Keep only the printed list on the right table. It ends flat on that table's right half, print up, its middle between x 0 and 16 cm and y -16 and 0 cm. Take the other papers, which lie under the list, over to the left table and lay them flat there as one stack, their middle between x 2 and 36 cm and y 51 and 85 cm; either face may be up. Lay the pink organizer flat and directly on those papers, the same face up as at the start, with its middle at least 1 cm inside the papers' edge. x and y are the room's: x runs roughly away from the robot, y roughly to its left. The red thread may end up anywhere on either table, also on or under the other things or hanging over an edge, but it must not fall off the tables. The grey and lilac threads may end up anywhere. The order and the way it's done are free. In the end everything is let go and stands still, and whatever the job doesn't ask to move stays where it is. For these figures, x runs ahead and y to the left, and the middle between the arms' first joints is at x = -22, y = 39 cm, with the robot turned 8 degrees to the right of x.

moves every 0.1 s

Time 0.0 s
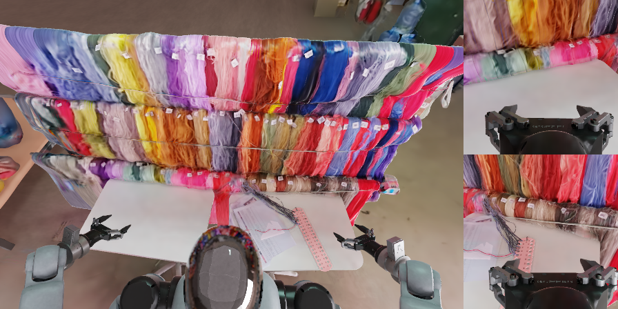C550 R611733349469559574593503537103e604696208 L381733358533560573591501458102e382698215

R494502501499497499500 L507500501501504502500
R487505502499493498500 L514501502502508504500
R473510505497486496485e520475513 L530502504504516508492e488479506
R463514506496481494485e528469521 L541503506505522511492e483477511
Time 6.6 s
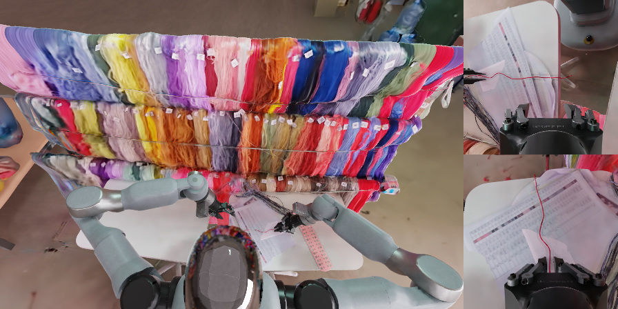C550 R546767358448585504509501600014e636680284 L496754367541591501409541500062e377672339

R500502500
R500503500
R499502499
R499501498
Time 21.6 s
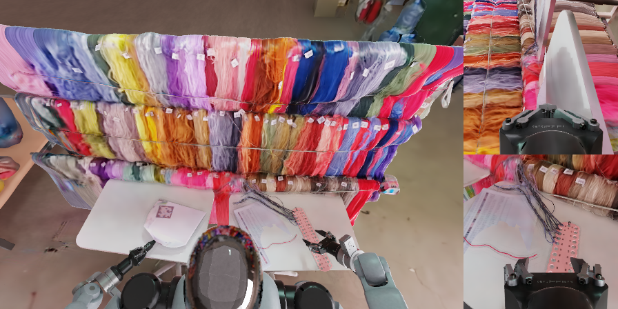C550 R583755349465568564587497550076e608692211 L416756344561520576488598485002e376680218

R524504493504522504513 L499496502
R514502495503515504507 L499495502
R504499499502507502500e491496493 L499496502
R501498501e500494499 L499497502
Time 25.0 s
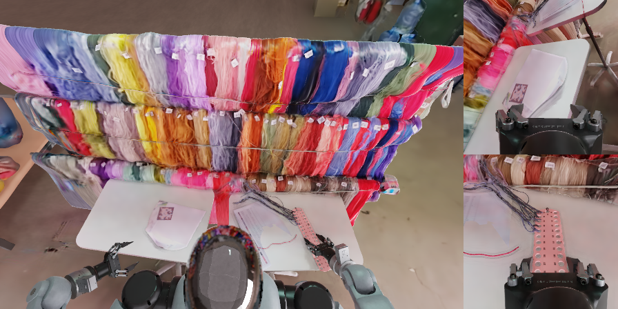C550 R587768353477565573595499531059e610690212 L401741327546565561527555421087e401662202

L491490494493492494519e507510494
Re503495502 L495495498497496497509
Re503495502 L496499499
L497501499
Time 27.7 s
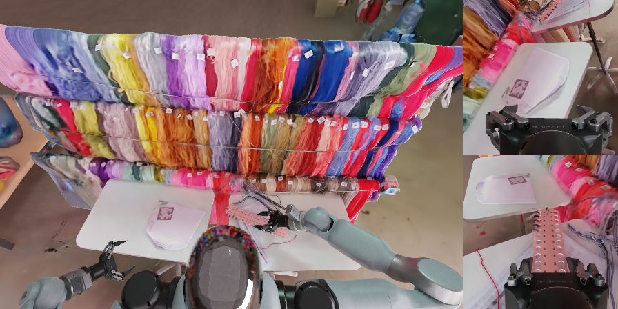C550 R519755365429565527536500593059e635678286 L399739326546565560533550420101e402664201

R429497498500487500490
R429496499500488501490
R430497501501491501490
R431498500501494501490
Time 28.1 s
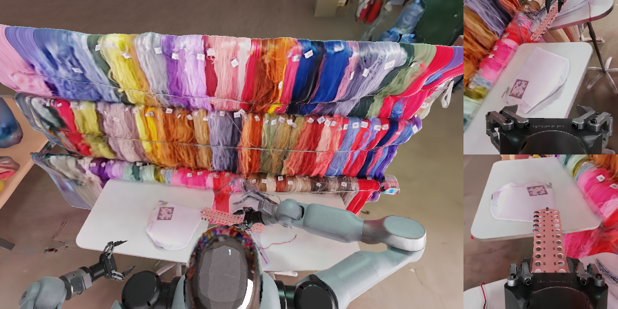C550 R492755365426565518524500597059e625675317 L399739326546565560533550420101e402664201

R430499498501496500490
R430499497501496500490
R429498496501496501490
R430498499
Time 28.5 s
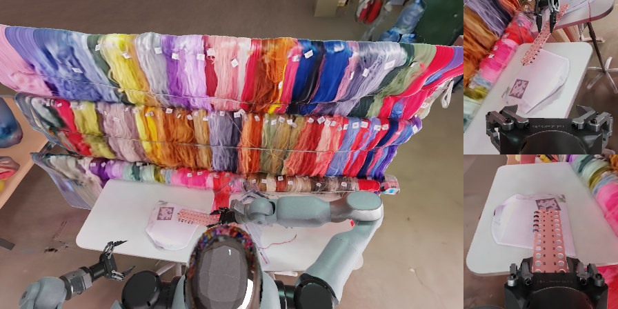C550 R465756365426566516520499598059e606678341 L399739326546565560533550420101e402664201

R430498499e435494547
R430498499500498501490e431489542
R434499500501497500490
R437499502
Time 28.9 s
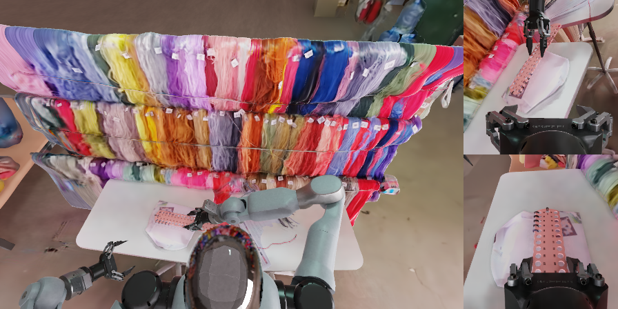C550 R438757364426566514518500598059e581677356 L399739326546565560533550420101e402664201

R452497501
R467497500501499501490e467494509
R484497502e483491504
R494497502
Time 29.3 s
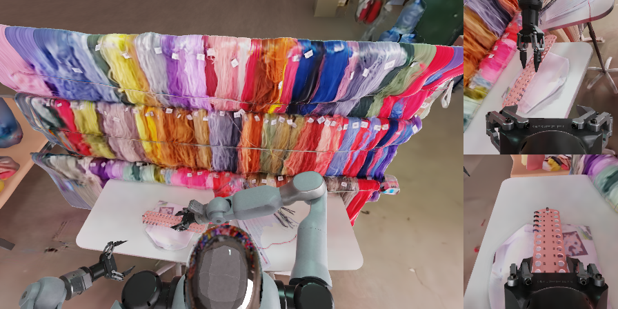C550 R427757364425565513517500599059e569678360 L399739326546565560533550420101e402664201

R500497502
R500497501
R499496501
R499496501
R499497500
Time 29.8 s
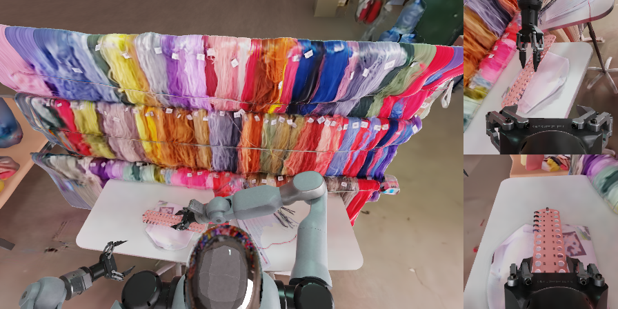C550 R427756365425565513517499599059e569677360 L399739326546565560533550420101e402664201

hold
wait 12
R500504500
R499508500
R497516500
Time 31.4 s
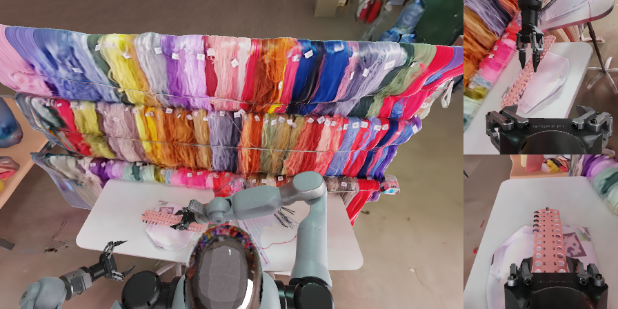C550 R426757365425564514517499599059e569678360 L399739326546565560533550420101e402664201

R496523499
R497522498
R498519498499499500490
R499513499e494500501
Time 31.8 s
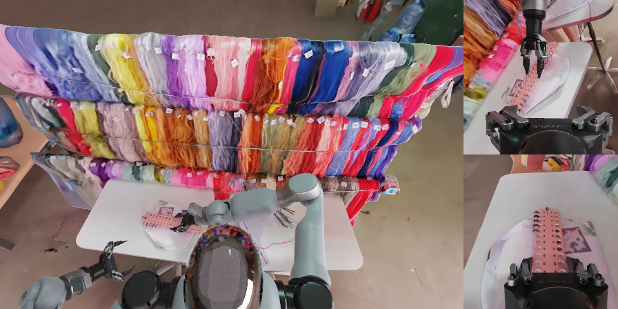C550 R425764365424564513517500599059e566682360 L399739326546565560533550420101e402664201

R501511499e494497501
R501506499
R501504499
R500502499500500499514
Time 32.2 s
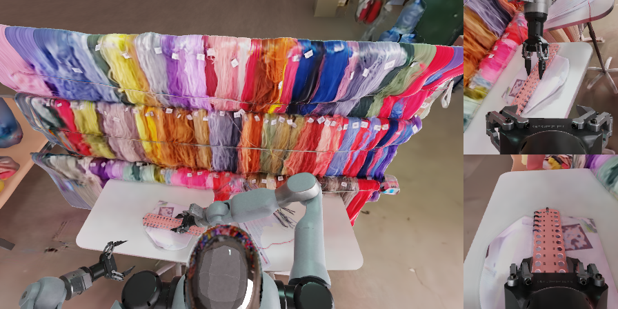C550 R425765364424564513517500599059e565681361 L399739326546565560533550420101e402664201

R500502499500500499513
R500502499500499499510
R501502499
R501502500
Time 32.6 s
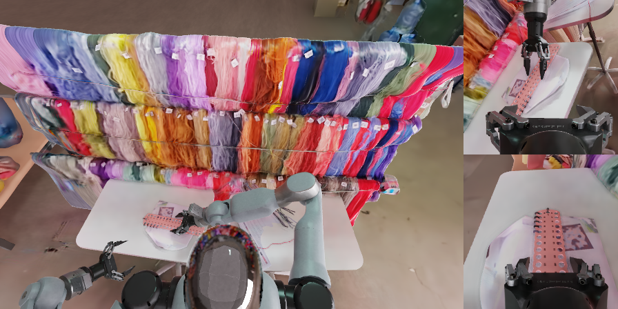C550 R425765364425565512516500599070e565681361 L399739326546565560533550420101e402664201

R501502500
hold
R500501500500500500512
R500500499500500500512
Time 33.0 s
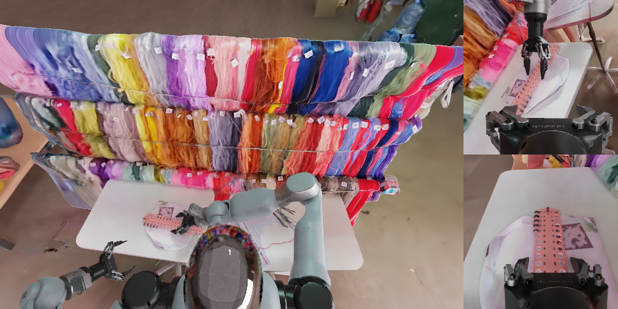C550 R425766364425565512516500599076e565681361 L399739326546565560533550420101e402664201

R500500499500500500509
hold
hold
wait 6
R501495500
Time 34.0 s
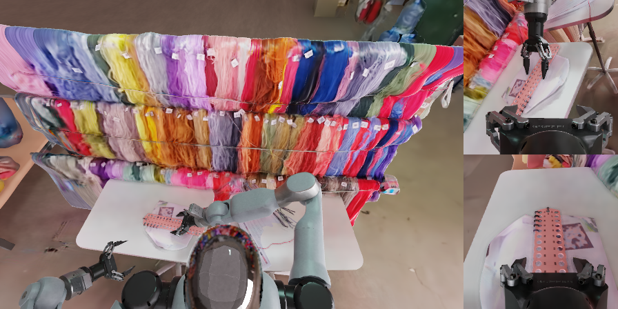C550 R425766364425565512516500599081e565680361 L399739326546565560533550420101e402664201

R502490500
R509479500
R515472501
R531474501500501500494
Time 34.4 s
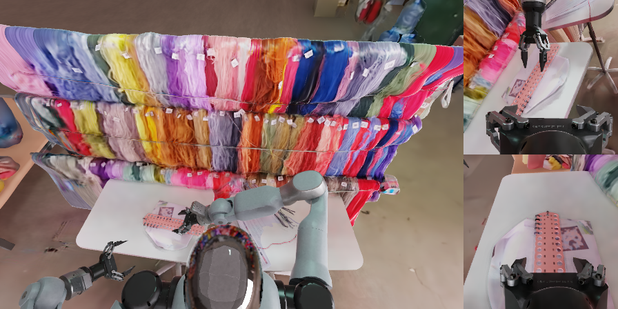C550 R430759364425565512516500599081e571675359 L399739326546565560533550420101e402664201

R544479501500501499494
R558486501500502498487
R564490501500502498490
R567493500500502498486
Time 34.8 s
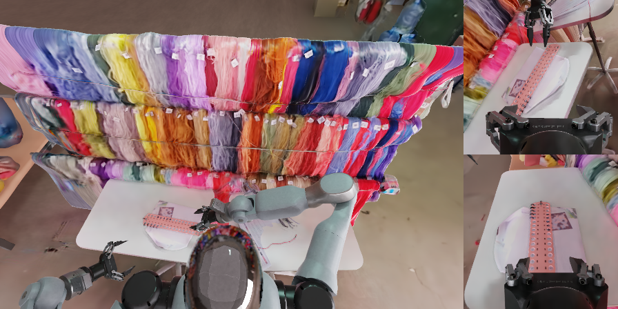C550 R453753364427567514518500598068e591668350 L399739326546565560533550420101e402664201

R567493501500502498490
R566493501499502498486
R566492503499503498490e555493448
R566493503500504499487e553498443
